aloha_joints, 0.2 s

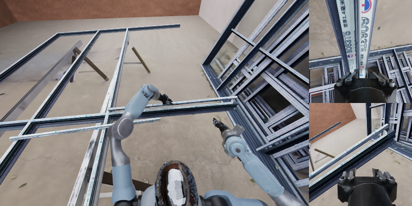R joints -86 5 88 131 145 -15 69, 495 -379 910, 89 -11 -45, -32 -86 -41, 49. L joints 116 82 -73 -43 86 -8 -60, 709 -76 882, 25 -70 -67, 96 9 26, 21. Camera -65 56 1669, 70 2 -71, 0 -100 -2
[2.026, 1.428, -1.280, -0.752, 1.492, -0.135, -1.039, 0.20, -1.506, 0.086, 1.531, 2.281, 2.531, -0.268, 1.208, 0.47]

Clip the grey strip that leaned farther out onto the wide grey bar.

[2.039, 1.444, -1.285, -0.714, 1.500, -0.117, -1.056, 0.00, -1.506, 0.086, 1.531, 2.281, 2.531, -0.268, 1.208, 0.49]
